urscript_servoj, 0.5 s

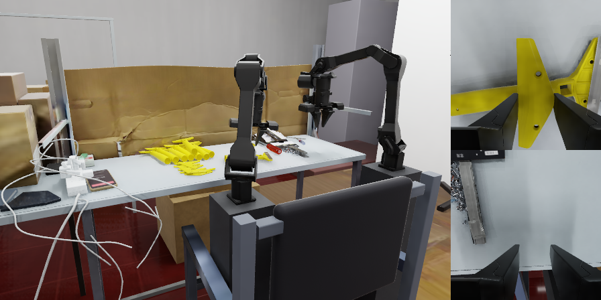R joints 23 95 79 -75 0 27, 266 -197 120, -1 0 -100, -8 -100 0, 25. L joints -36 114 91 -69 -5 -15, 305 107 67, 2 9 -100, -36 -93 -9, 25. Camera -707 684 380, 87 -40 -28, -42 -91 0
servoj([0.3987, 1.6504, 1.3753, -1.3053, 0.0009, 0.4748]) # right
rq_move(180) # right
servoj([-0.6280, 1.9817, 1.5861, -1.2053, -0.0827, -0.2572]) # left
rq_move(181) # left

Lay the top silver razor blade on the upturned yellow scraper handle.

servoj([0.3983, 1.6492, 1.3742, -1.3048, 0.0009, 0.4749]) # right
rq_move(178) # right
servoj([-0.7752, 2.0755, 1.6259, -1.1606, -0.0758, -0.4110]) # left
rq_move(213) # left
